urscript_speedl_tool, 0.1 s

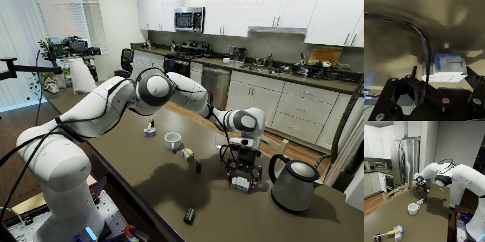R 261 614 527, -26 78 -57, 91 0 -42, 88. Camera 628, 1 49 87, 100 -2 0

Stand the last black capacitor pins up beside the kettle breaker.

speedl(in_tool([-0.108, -0.051, -0.120, -0.01, -0.05, 0.00]), a=5)
rq_move(0)
